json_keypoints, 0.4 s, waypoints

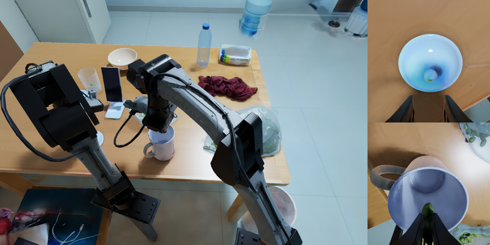R 212 182 154, 4 7 -100, 100 -9 3, 9. L 163 476 90, 0 0 -100, -45 -89 0, 31. Camera -124 -6 698, 57 19 -80, 32 -95 0
{"right": {"points": [207.5, 173.6, 273.8, 197.6, 183.7, 153.7, 226.9, 181.0, 154.7]}, "left": {"points": [163.3, 476.3, 210.2, 151.8, 453.4, 90.2, 174.7, 498.6, 90.1]}}

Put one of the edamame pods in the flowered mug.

{"right": {"points": [214.6, 187.6, 212.8, 200.4, 187.8, 92.9, 228.0, 184.8, 92.8]}, "left": {"points": [162.9, 475.8, 210.4, 151.5, 451.9, 90.6, 174.7, 498.4, 90.3]}}
